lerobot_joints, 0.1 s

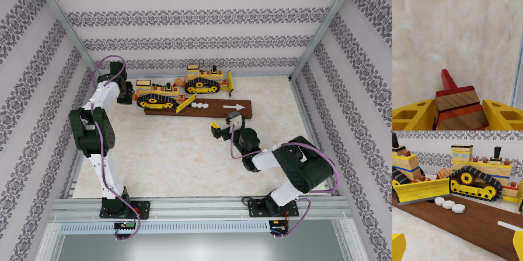R joints 28 94 21 68 3 0, 358 -117 131, 89 44 -10, 44 -90 1, 93. L joints 6 121 103 -43 -7 -88, 523 352 108, 46 16 -87, 88 0 47, 40. Camera -102 2 848, 49 1 -87, -1 -100 -1
{"right_j1.pos": 28.1, "right_j2.pos": 94.4, "right_j3.pos": 20.8, "right_j4.pos": 68.1, "right_j5.pos": 2.7, "right_j6.pos": 0.1, "right_grip.pos": 100, "left_j1.pos": 5.7, "left_j2.pos": 121.3, "left_j3.pos": 103.1, "left_j4.pos": -42.9, "left_j5.pos": -7.3, "left_j6.pos": -87.8, "left_grip.pos": 43}

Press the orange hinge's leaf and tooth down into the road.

{"right_j1.pos": 28.1, "right_j2.pos": 94.4, "right_j3.pos": 20.8, "right_j4.pos": 68.1, "right_j5.pos": 2.7, "right_j6.pos": 0.1, "right_grip.pos": 100, "left_j1.pos": 5.9, "left_j2.pos": 121.0, "left_j3.pos": 102.3, "left_j4.pos": -40.3, "left_j5.pos": -8.4, "left_j6.pos": -87.2, "left_grip.pos": 42}
